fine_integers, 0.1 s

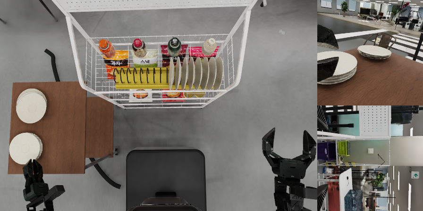R 319 -410 365, 100 -10 -1, -10 -100 0, 94. L 160 603 99, 83 42 -38, -24 -35 -91, 14. Camera 313 -10 1097, 10 3 -99, -1 -100 -4
31872,-40965,36488,21766,-1046,21647,9420,15970,60295,9892,-18529,8934,-8397,1443

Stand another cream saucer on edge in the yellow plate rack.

31876,-40938,36474,21776,-1045,21640,9420,11640,62603,10502,-18375,10163,-6978,1493
